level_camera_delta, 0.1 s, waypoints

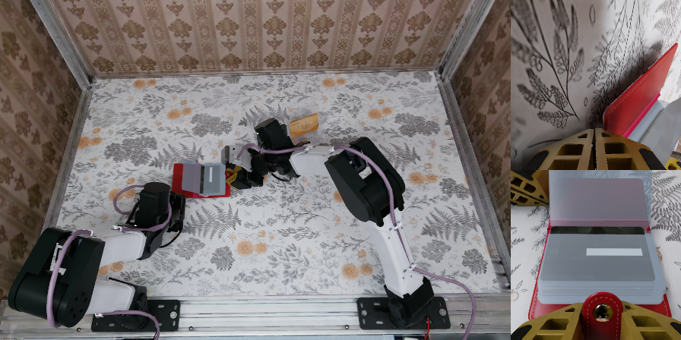R -98 923 519, -83 56 0, -2 -3 100, 20. L -232 933 450, 15 69 71, 15 -73 67, 0. Camera 947, -3 86 50, 100 3 0

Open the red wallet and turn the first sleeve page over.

R501503488497497499490 L505470502506506499500
